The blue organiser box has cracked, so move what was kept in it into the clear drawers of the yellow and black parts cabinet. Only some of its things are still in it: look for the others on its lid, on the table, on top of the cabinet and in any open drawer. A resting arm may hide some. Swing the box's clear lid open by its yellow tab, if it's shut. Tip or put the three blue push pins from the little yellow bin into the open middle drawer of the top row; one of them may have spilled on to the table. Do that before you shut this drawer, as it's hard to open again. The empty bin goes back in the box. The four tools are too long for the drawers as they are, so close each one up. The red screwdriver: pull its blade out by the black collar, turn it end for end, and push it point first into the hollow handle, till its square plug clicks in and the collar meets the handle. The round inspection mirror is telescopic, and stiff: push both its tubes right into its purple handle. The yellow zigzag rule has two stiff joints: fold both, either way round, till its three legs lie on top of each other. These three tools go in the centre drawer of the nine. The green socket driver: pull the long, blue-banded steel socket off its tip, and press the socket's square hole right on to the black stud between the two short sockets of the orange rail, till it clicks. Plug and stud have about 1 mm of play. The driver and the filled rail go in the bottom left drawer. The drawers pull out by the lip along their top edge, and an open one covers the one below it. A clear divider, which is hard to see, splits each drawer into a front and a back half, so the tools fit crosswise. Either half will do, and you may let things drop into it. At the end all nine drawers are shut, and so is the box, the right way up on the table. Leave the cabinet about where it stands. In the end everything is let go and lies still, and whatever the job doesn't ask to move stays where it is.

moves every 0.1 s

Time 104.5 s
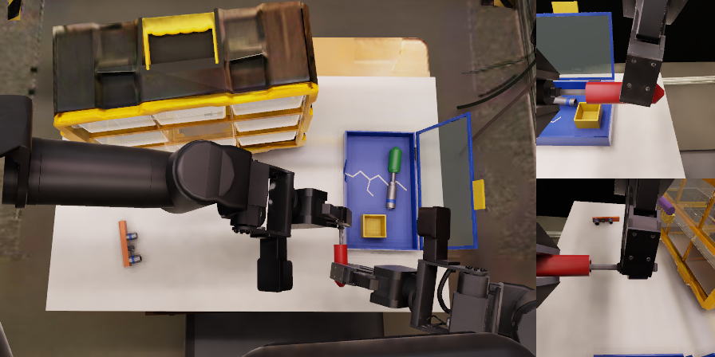C579 R529703249430569520571571501020e599641170 L532702268571570492429571502023e421617268

L499500478
L499500484
L499500486
L499500489
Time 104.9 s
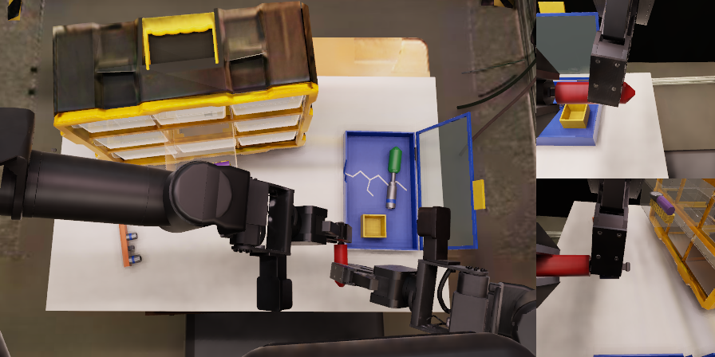C579 R529703249430569520571571501020e599641170 L532702263570570492429571502023e420618267

L499500490
L499500492
L500500493
L500500494
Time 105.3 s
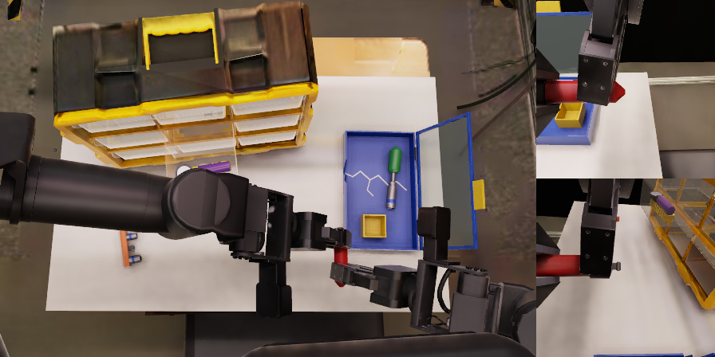C579 R529703249430569520571571501020e599641170 L531702261570570492429571501023e419619266

L500500497
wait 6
L500500498
L500500497
L500500496
L500500495
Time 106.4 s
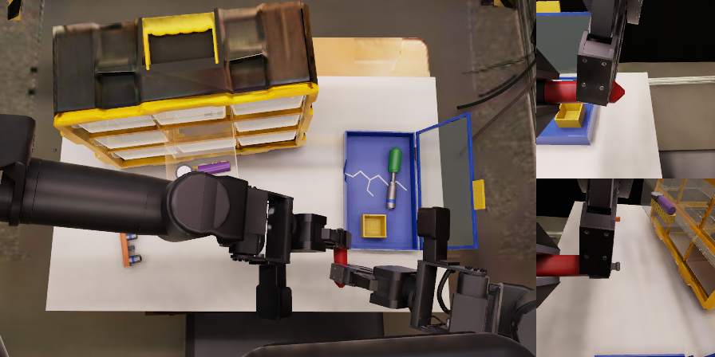C579 R528703249430569520570571501020e599641170 L531702260571570493429571501023e419619266

L500500496
L500500496
L500500496
L500500496
L501500496
L501500496
L500500496
L500500496
L501500496
L501500496500501500516
L500500496500501500516
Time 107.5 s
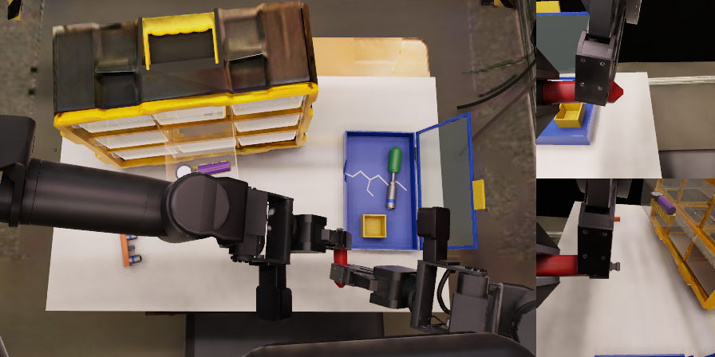C579 R529703249430569520570571501020e599641170 L531702259571570492429571502029e419619265

L500500497499500500514
L500500504
L500500504
L500500503
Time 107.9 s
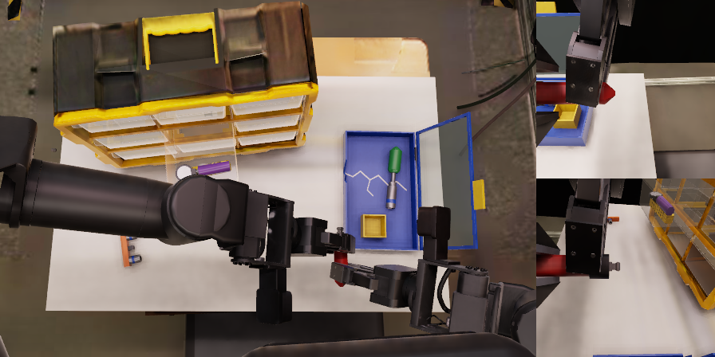C579 R529702249430569520570571501020e599641170 L532702259571570491430571501037e419619265

hold
hold
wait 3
L494494501
L488489502
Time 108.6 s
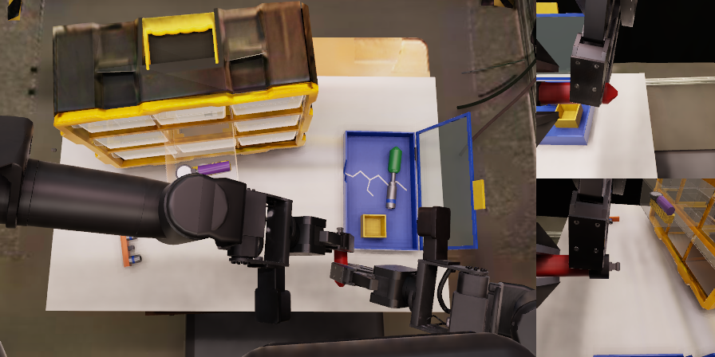C579 R529703249430569520570571501020e598641171 L530700259571570492429571501037e416618264

R493496506502496498490 L475483504502496498500
R486491511505491495490 L465480506503492496500
R469480525511481492490 L455493505506482491500
R458474533514474489490 L452506506509473486500
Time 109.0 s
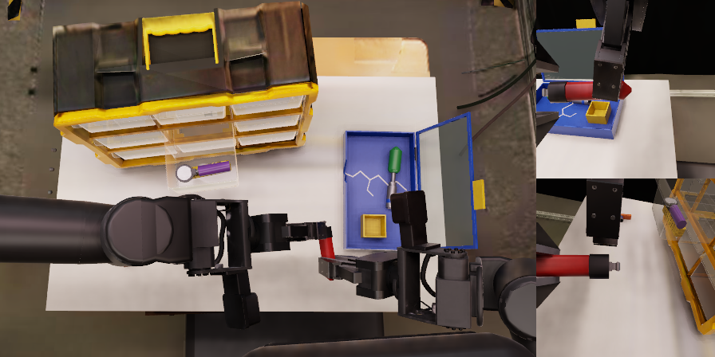C579 R521699253435575513576562521020e597648184 L516695264577562513438578496037e402615252

R451468542517471489490e489533596 L447517497506470485500
R451469542518470488490e486521607 L449517497506470485500
R450469538517468488490 L449518497507470486500
R450470538517468488490 L448519496507470486500
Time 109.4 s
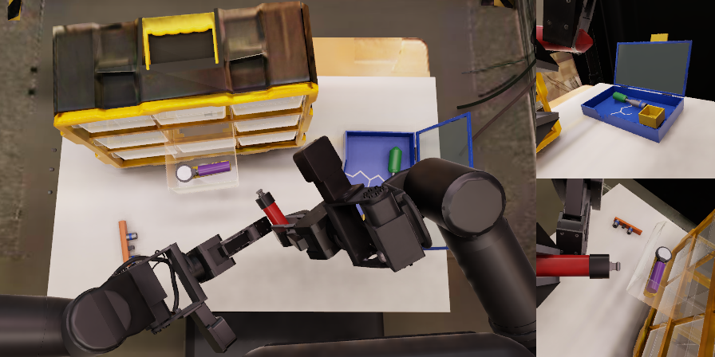C579 R502688267445584505566540564020e588654223 L496699267574539554463592485038e394621232

R458479538516469487490e474474608 L449519497507471486500
R463486536516469486490e478457603 L452518499507472486500
R471495533516469485490 L463514499506476488500
R474500531515468486490 L470511499505481491500
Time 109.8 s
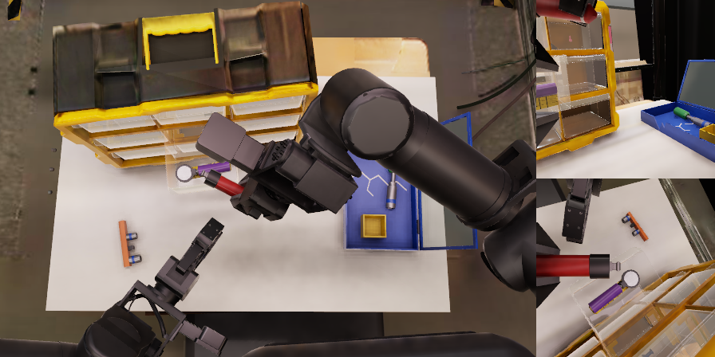C579 R488684279459591501536515592020e577639260 L477705268554519582487598486038e396629222

R479506528514469486490e474435563 L481507499503488494500
R482509528514468486490e471428554 L488506500502492497500
R486509523512472487490e471433541 L496502500501496498500
R491508521511477488490e471443528
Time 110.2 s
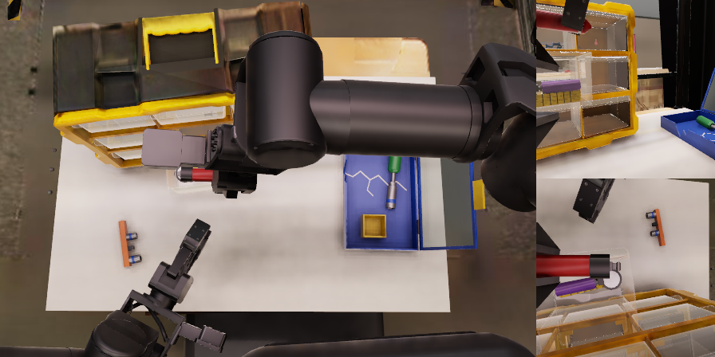C579 R479688287473596502498497600020e566616278 L473707268546514588493599488038e398632219

R496506516508486492490
R498503511505492495490
R500502505502496498490
R499500502
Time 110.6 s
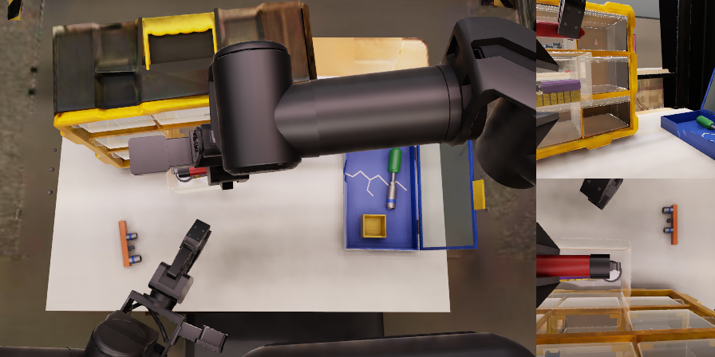C579 R478689290478598505487492599020e561608282 L473707268546514588493599488038e398633219

hold
hold
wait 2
R500504502
R500508503
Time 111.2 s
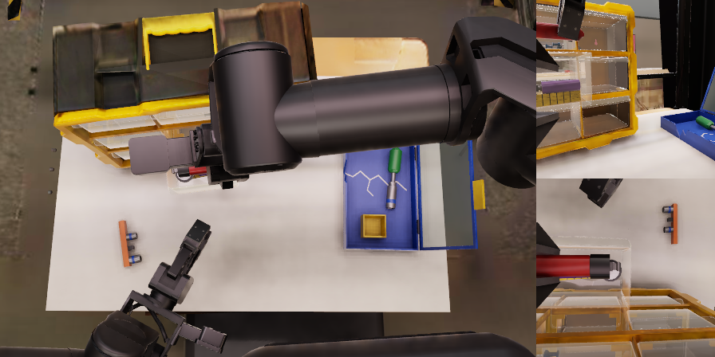C579 R478690291478597506487491599020e561608282 L473707268546514588493599488038e398633219

R501516504
R500523505
R501523504
R500520503
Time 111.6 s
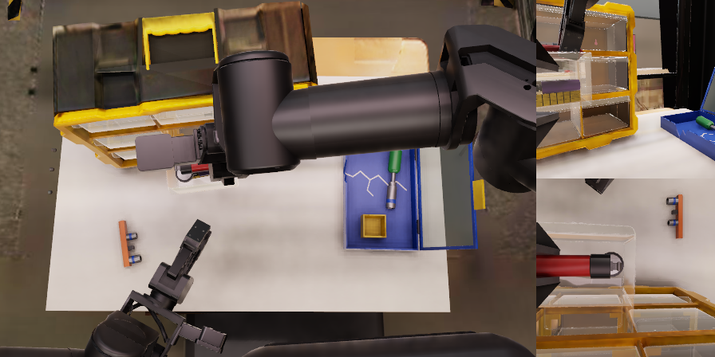C579 R478697293478597506487491599020e560610281 L473707268546514588493599488038e398633219

R501515501
R502510500
R501505500
R501503500
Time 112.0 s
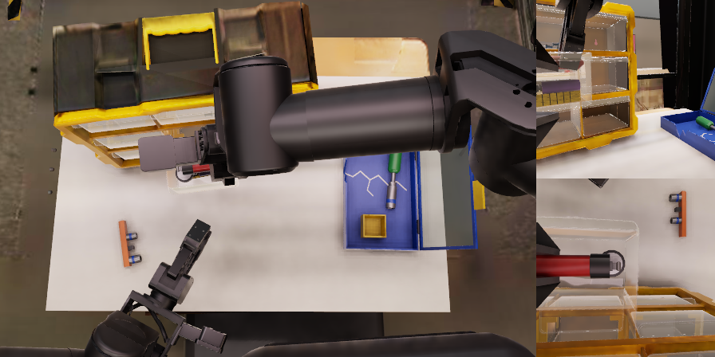C579 R478700294478597505487491599020e559611280 L473707268546514588493599488038e398633219

R501502499
R501501499
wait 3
R501497499
R500493498
R498488497
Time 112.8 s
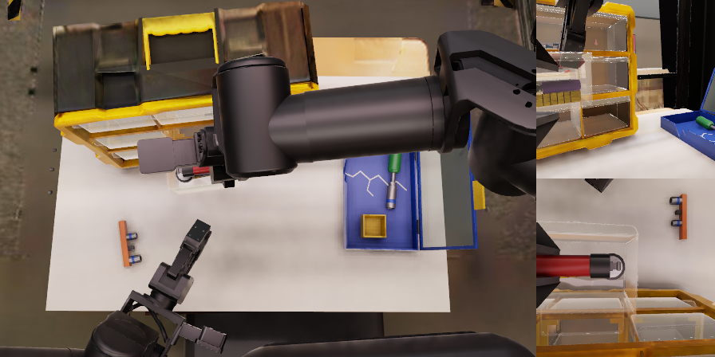C579 R478699293479598505487492599020e559611280 L473707268546514588493599488038e398633219

R496486498
R496497502
R496508504
R498511503
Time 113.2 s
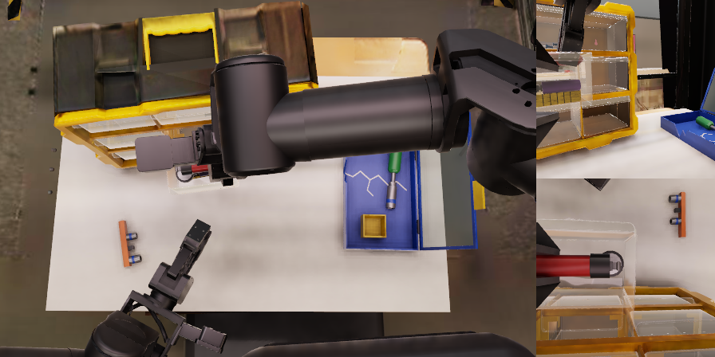C579 R478699293479598506487492599020e559611280 L473707268546514588493599488038e398633219

R498508501
R497502500
R497500499e499505498
R497499499e499505498
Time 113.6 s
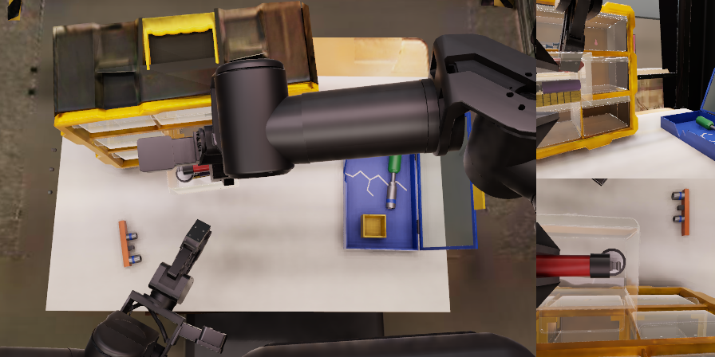C579 R478701294479598506487491599020e558612280 L473707268546514588493599488038e398633219

R497498498
R498498500
R498498501
R498499501
hold
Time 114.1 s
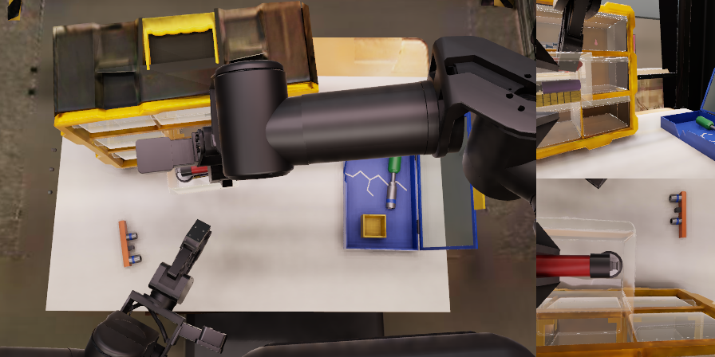C579 R477701293479598505487492599020e558612280 L473707268546514588493599488038e398633219

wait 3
R500500500501500500514
R500500500501500500511
R500500499500500500509
hold
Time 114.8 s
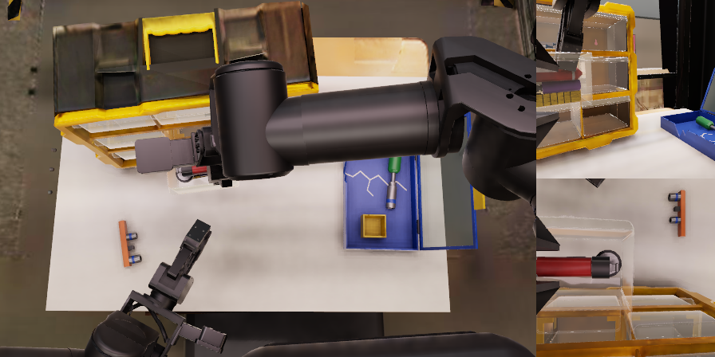C579 R477701293478597506487491599029e559612280 L473707268546514588493599488038e398633219

hold
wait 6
R500493498 L500500500500500500491
R501486496 L500500500500500500491
R504472494501502500500 L500500500500500500493
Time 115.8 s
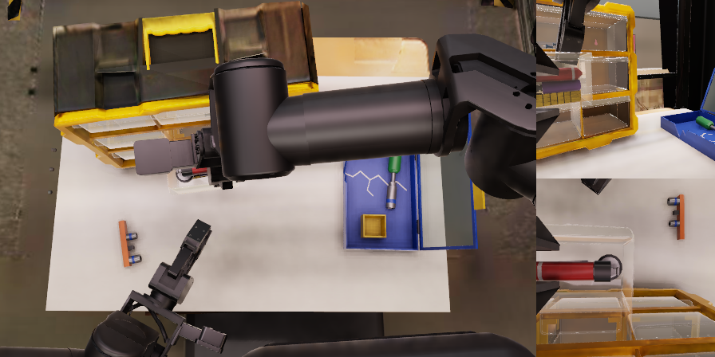C579 R478697292479598506488491599029e560612280 L473707268546514588493599488031e398633219

R507463492502505499500
R525466490505517499500
R543475488508528499500
R560480485508535498500e547521490 L500500505500498500500
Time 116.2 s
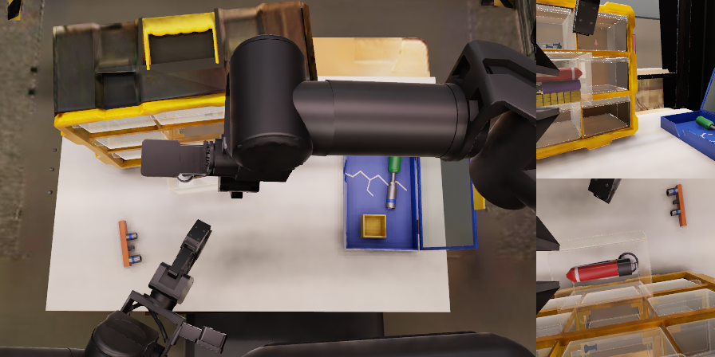C579 R485687289482597515505485599029e566617278 L473707268545514588493599487030e399633219

R574475485511542496500e564504494 L500500510500495500500
R588475487512550494500e578498491 L502499521501490500500
R603478486511556491500e585481493 L503500529501486499500
R610492486506558489500e585480488 L503499531501489499500
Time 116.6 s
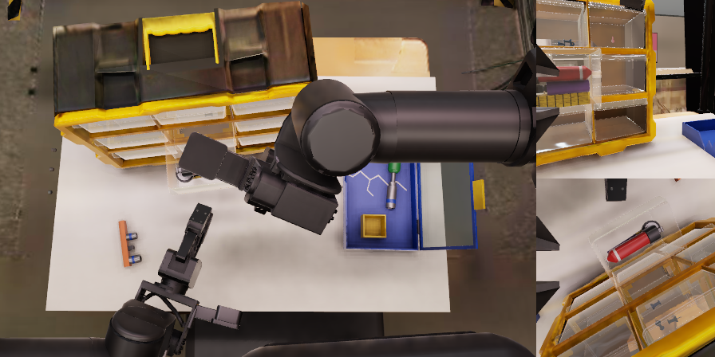C579 R503682286490594532548476585029e583617276 L473707276532514594496599487030e402637220

R605508485501552490500e576484481 L500499529500494500500
R580529487496541497500e560497474 L496500531
R554541491493530503500 L496498534
R542548495492526505500 L495498536
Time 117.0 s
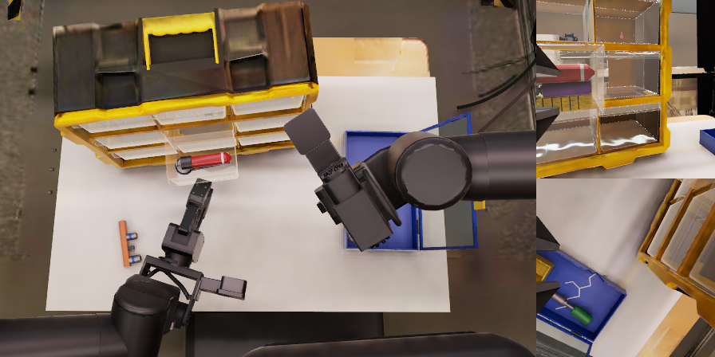C579 R532693284509596526585479548029e607615267 L472707288529515594496599486030e403637224

R541552496491526506500 L494498538
R542553496491527506500 L494498537
R542552497491527506500 L494498535
R540550497492526506500 L495498529
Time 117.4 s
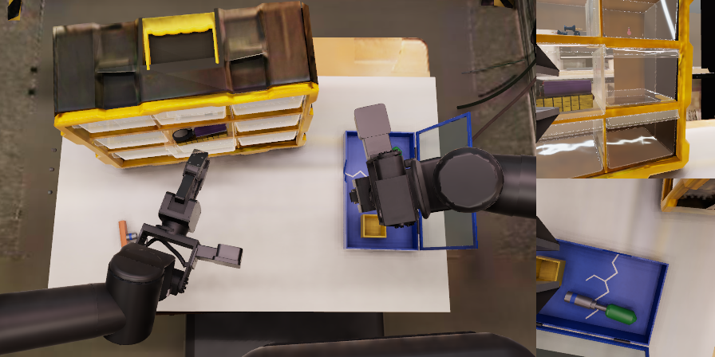C579 R548714283506599511599492514029e617620256 L471707300529515595496599486030e404636229

R540549498492525506500 L496498525
R534541498493521505500 L497499517
R529534499495518503500 L498498512
R517522499497512502500 L498499506
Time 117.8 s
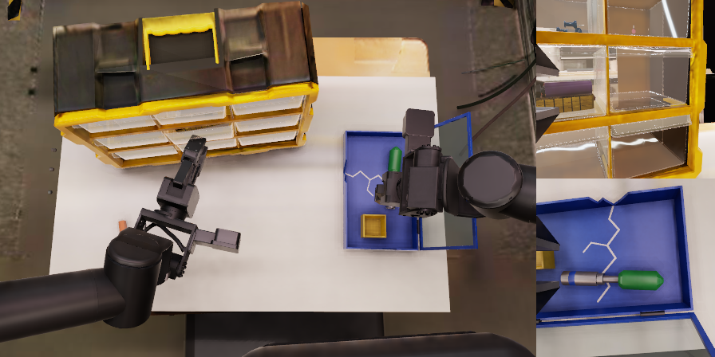C579 R560729282501600501599499487029e620623250 L470707306529514595496599486030e404636231

R512514499498507501500 L499499504
R504506501499503501500 L499499503
R503502501 L499499503
L498499502
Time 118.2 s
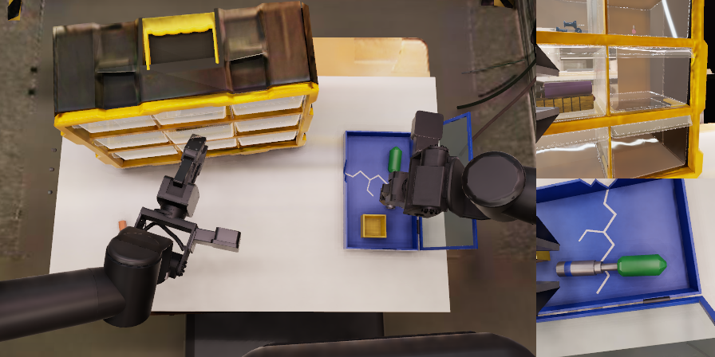C579 R562731282500600499598500483029e620623249 L470707306529514595496599486030e404636231

L498499502
L499500502
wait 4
L500500501
L500500502
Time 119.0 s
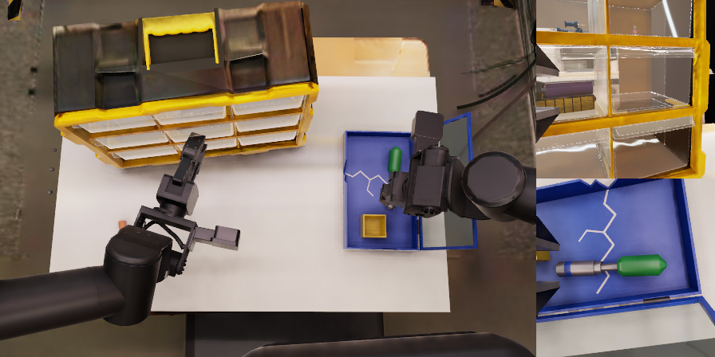C579 R562731282500600499598500483029e620623249 L470707307529514595496599486030e404636231

L500500503
L500500502
L500500502
L500500502
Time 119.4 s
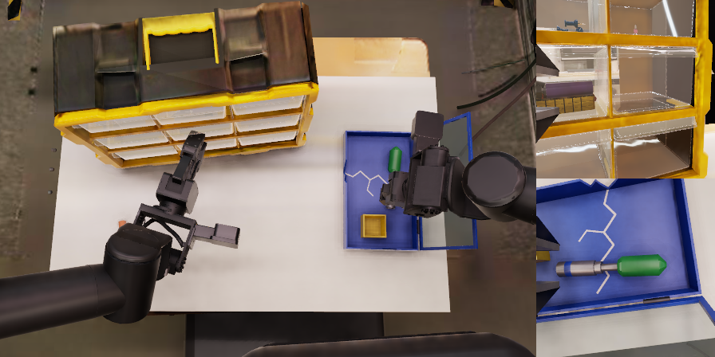C579 R562731282500600499598500483029e620623249 L469707308529514595496599486030e405636231

L500500502
L500500502
L500500502
L500500503
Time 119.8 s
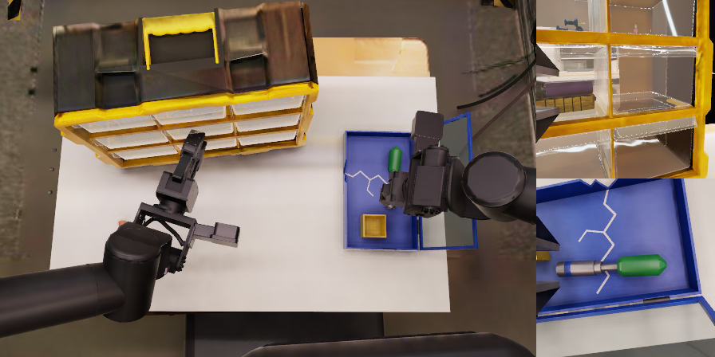C579 R562731282500600499598500483029e620623249 L469707308529514595496599486030e405636232

L500500500
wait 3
L501500493
L501500486
L500502472501497499500
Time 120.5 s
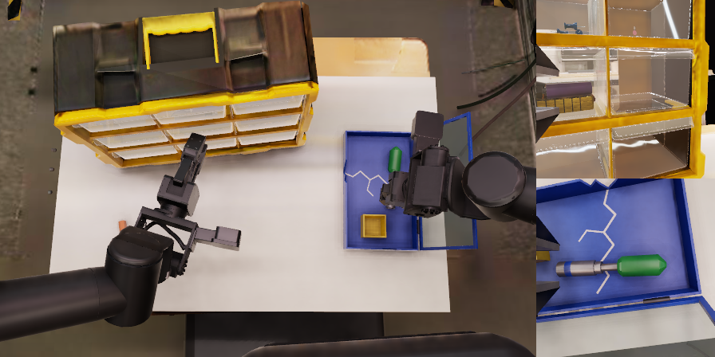C579 R562731282500600499598500483029e620623249 L469706305527513595496599488029e405637230

L497503461502494498500
L483511464503485496500
L470516474505477494500
L458523488501479498500
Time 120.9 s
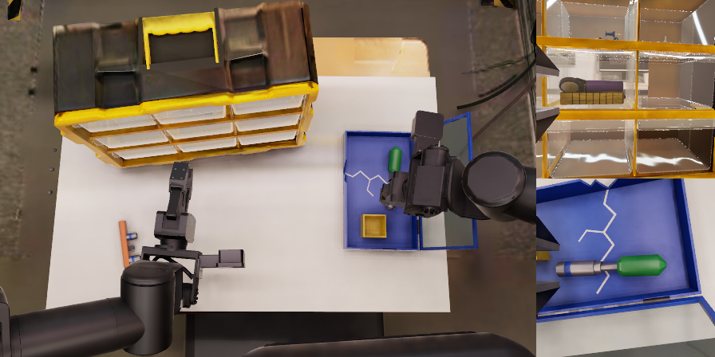C579 R562731282500600499598500483029e620623249 L461710294505506600503600494029e408643221

L453527497495484501500
L456522504495488503500
L464517503496491503500
L476512502497495502500
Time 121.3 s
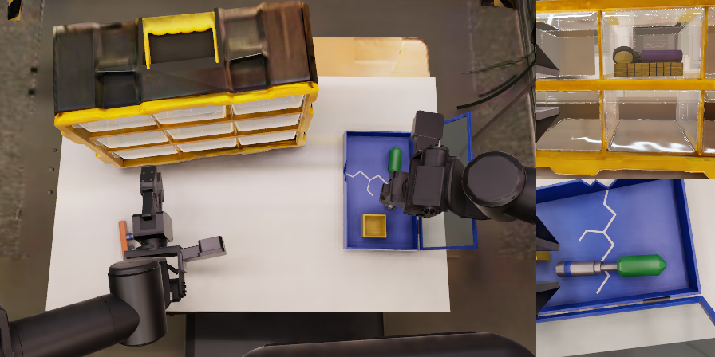C579 R562731282500600499598500483029e620623249 L445718295489512599502599488029e409644218

L485508501498497501500
L492504499
L497502498
L499501498
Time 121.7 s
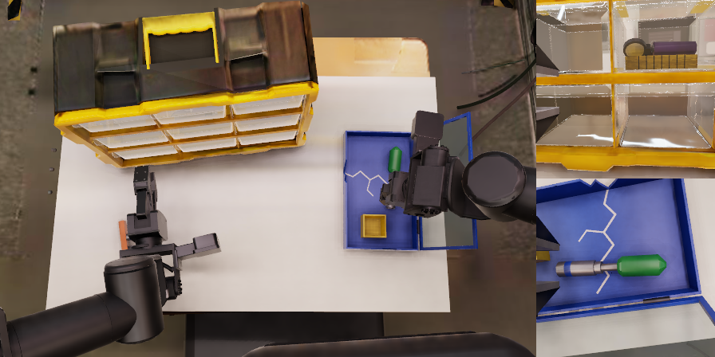C579 R562731282500600499598500483029e620623249 L442720295487513598501599487029e409644218

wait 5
L500501504
L499502508
L498501516
L499501521
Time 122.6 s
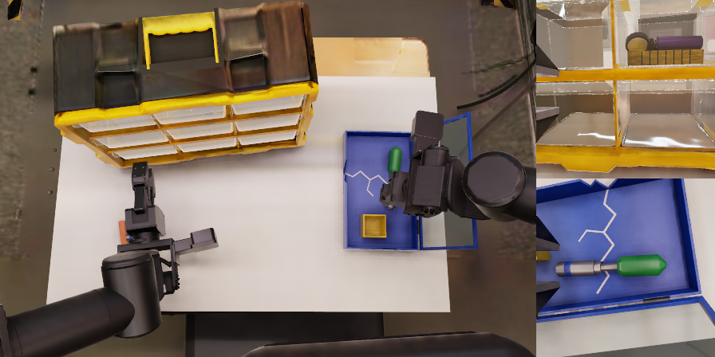C579 R562731282500600499598500483029e620623249 L441721298487514598502599486029e409644220

L499499520
L500499516
L501499511
L502499508
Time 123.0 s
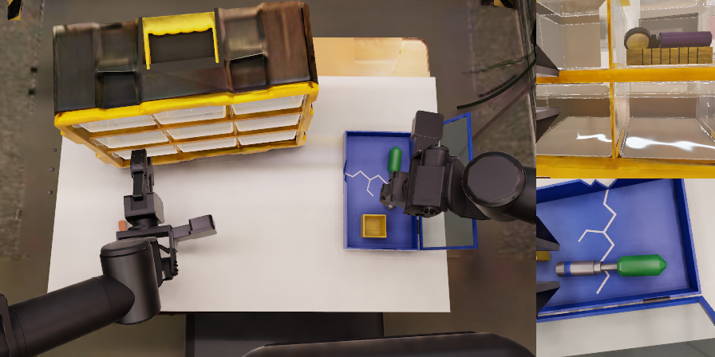C579 R562731282500600499598500483029e620623249 L440721303487514598501599486029e410644222

L502499505
L502499503
L502499502
L502499501
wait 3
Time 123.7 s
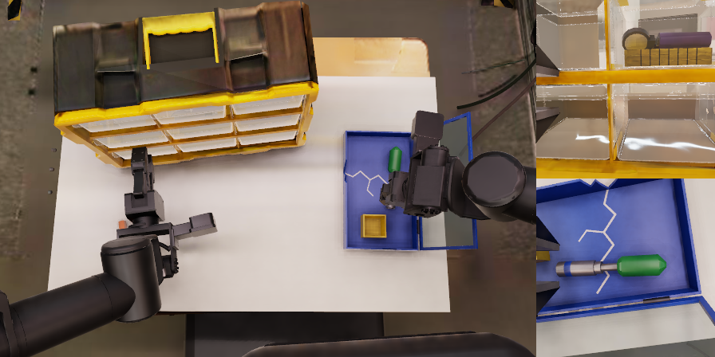C579 R562731282500600499598500483029e620623249 L440721304487513598502599487029e410644222

L500500501500500499470
L500500500500500499470
L500500500499500500481
L499499500500500500488
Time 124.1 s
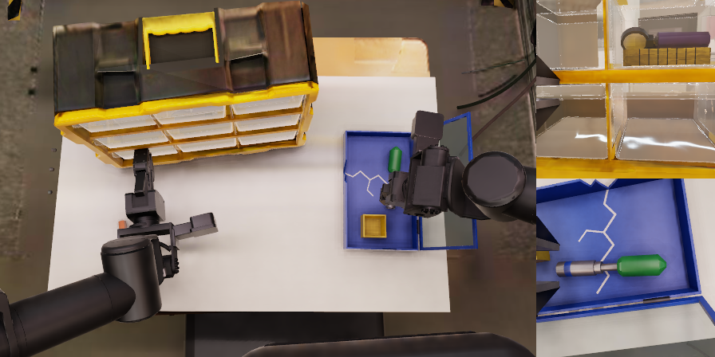C579 R562731282500600499598500483029e620623249 L441721304487514598502599486013e410644222

L499499500500500500488
L499499500500500500488
hold
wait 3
L500500494
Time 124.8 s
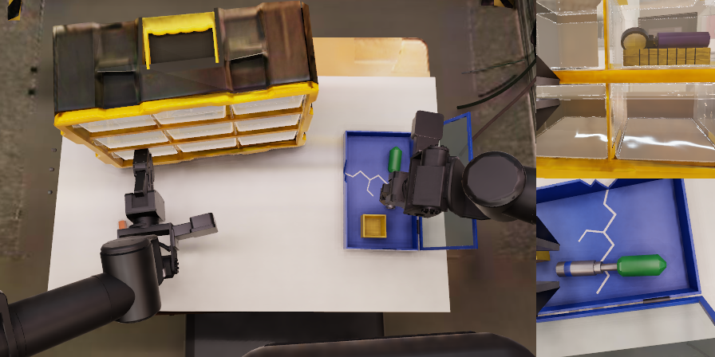C579 R562731282500600499598500483029e620623249 L441721304487515598502599486013e410644222

L501500488
L503500474
L504500463
L504500459
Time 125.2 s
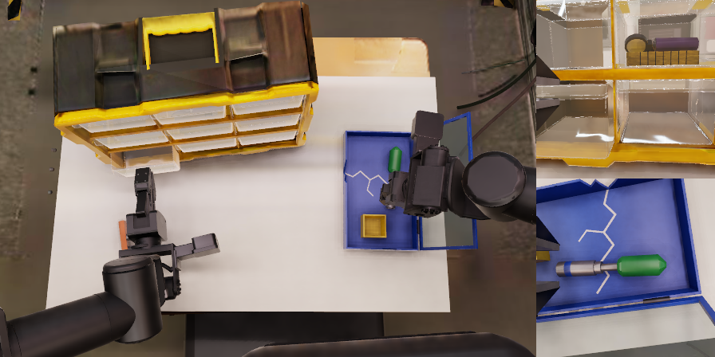C579 R562731282500600499598500483029e620623249 L442721293487514598502599486013e409644218

L504500460
L504500466
L504500471
L503500481
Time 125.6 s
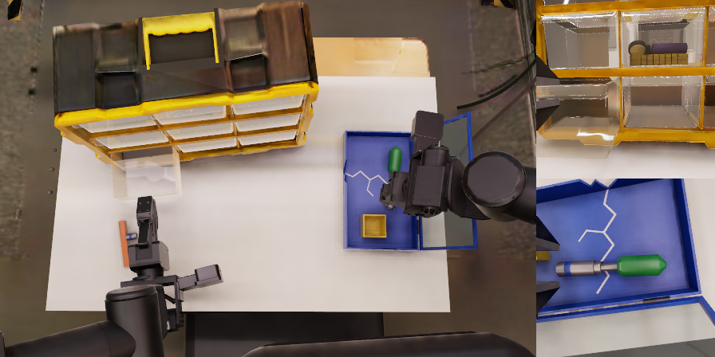C579 R562731282500600499598500483029e620623249 L444721280487514598502599486013e408644212

L502500488e501501486
L501500494e501501488
L501500496
hold
